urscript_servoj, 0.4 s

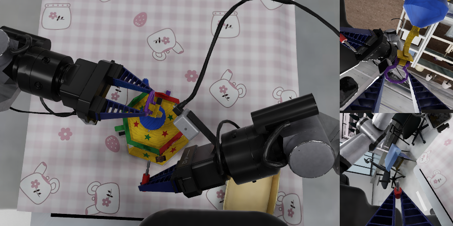R joints -41 -58 41 -131 -114 47 -78, 182 62 267, -22 92 -32, 49 -18 -86, 12. L joints -44 55 -39 -77 159 84 -10, 326 65 297, -29 -96 2, 90 -28 -33, 47. Camera 162 15 968, 21 1 -98, 3 -100 0
servoj([-0.7219, -1.0115, 0.7146, -2.2918, -1.9957, 0.8183, -1.3558]) # right
rq_move(227) # right
servoj([-0.7609, 0.9685, -0.6742, -1.3455, 2.7798, 1.4590, -0.1737]) # left
rq_move(138) # left

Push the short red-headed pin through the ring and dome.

servoj([-0.5827, -0.9377, 0.6286, -2.0712, -2.2577, 0.9486, -1.4695]) # right
rq_move(255) # right
rq_move(243) # left
